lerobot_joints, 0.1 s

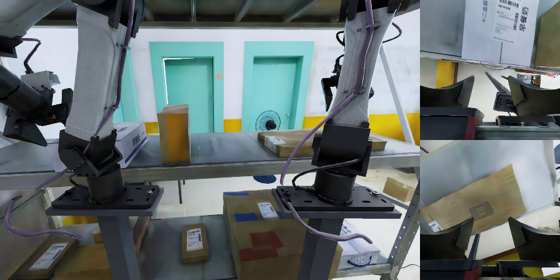R joints -36 103 87 -40 -10 -18, 368 -473 156, 55 -18 -81, -26 -96 4, 87. L joints 86 68 46 -61 46 66, 112 407 121, 73 3 -68, 23 -95 19, 86. Camera -308 3 241, 95 3 -30, 3 -100 -1
{"right_j1.pos": -36.2, "right_j2.pos": 102.7, "right_j3.pos": 86.9, "right_j4.pos": -39.8, "right_j5.pos": -10.4, "right_j6.pos": -18.2, "right_grip.pos": 100, "left_j1.pos": 86.4, "left_j2.pos": 68.4, "left_j3.pos": 46.2, "left_j4.pos": -61.2, "left_j5.pos": 46.5, "left_j6.pos": 65.6, "left_grip.pos": 98}

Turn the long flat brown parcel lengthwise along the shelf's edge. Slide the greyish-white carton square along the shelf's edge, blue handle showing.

{"right_j1.pos": -38.9, "right_j2.pos": 91.7, "right_j3.pos": 78.8, "right_j4.pos": -36.8, "right_j5.pos": -9.6, "right_j6.pos": -15.5, "right_grip.pos": 100, "left_j1.pos": 86.4, "left_j2.pos": 68.4, "left_j3.pos": 46.2, "left_j4.pos": -61.2, "left_j5.pos": 46.4, "left_j6.pos": 65.6, "left_grip.pos": 100}
